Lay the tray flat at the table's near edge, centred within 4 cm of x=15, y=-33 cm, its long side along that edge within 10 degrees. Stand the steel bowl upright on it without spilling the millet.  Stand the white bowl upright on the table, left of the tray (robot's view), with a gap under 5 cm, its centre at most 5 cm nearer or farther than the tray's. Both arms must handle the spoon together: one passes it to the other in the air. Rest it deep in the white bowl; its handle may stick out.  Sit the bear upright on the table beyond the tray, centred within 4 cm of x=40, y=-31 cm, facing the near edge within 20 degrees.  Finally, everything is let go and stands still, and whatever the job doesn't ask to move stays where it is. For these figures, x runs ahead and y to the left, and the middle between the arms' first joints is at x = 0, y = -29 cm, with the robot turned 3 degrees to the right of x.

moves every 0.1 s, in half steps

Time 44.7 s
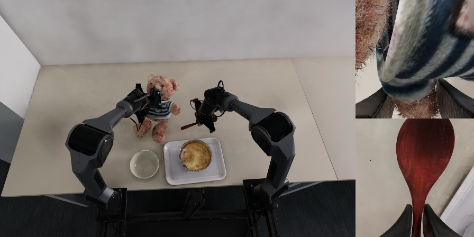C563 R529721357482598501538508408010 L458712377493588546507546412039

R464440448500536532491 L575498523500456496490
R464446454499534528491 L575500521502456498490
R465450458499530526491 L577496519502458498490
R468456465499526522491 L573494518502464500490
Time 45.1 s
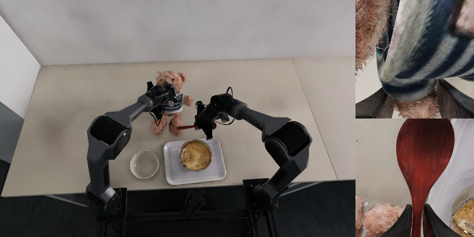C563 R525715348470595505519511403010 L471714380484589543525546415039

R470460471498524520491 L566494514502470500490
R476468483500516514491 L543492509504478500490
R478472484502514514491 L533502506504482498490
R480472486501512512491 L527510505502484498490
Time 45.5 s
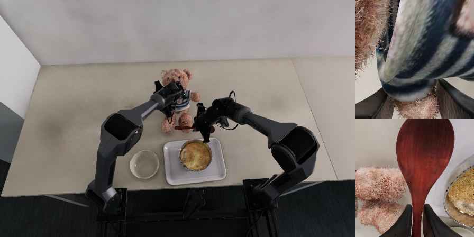C563 R522712344465593508510512401010 L478716382479589541533546418039

R482474488501510512491 L523510505502486498490
R485480494501508510491 L519510504502490500490
R488484497501504508491 L514508502504492498490
R490486499501502506491 L512506503504492498490
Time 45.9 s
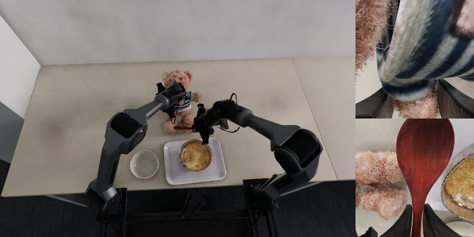C563 R521711343463592509506512401010 L480720382478589540536545418039

R490486499 L512502503504492498490
R490486499 L510504503504494500490
R492488499 L511504505506496499490
R494490501 L509506505
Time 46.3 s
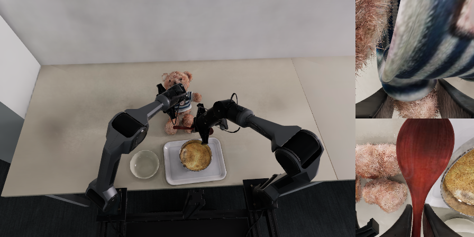C563 R521710343461592509505512401010 L480721382477589540538546419039

R496494502 L508506503
R496496502 L506504501
L506504499
L506504499
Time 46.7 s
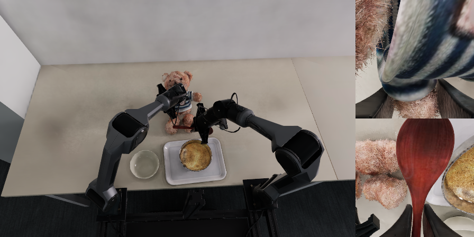C563 R520710343461591510505513401010 L481721382477589541538546420039

L506502499
L504502500
L502504500
hold
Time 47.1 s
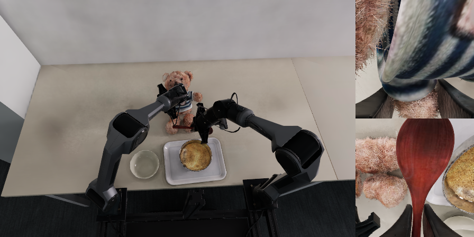C563 R520710343461591510505513401010 L481721382477588541539547421039

hold
hold
hold
hold
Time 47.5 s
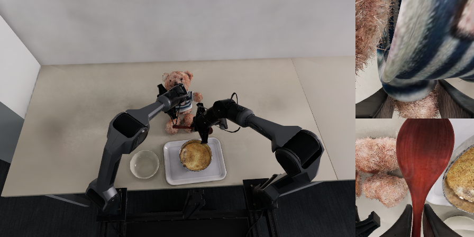C563 R520709343461591510505513401010 L481721382477588541539547421039

L500502500498500500525
L500500500498500500525
L500500500498500500520
L500492502
